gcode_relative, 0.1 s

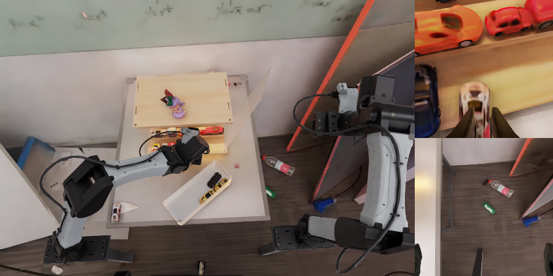R 275 -433 321, 48 0 -88, -1 -100 0, 98. L 339 -13 60, 62 -18 -77, -20 -98 6, 15. Camera -93 -42 956, 47 -3 -88, -5 -100 1

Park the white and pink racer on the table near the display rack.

T1 G91 G1 X0.0 Y0.0 Z0.0 A0.0 B0.0 C0.0 S98.2
T2 G91 G1 X-0.1 Y-0.8 Z0.4 A-0.2 B0.2 C0.0 S18.3
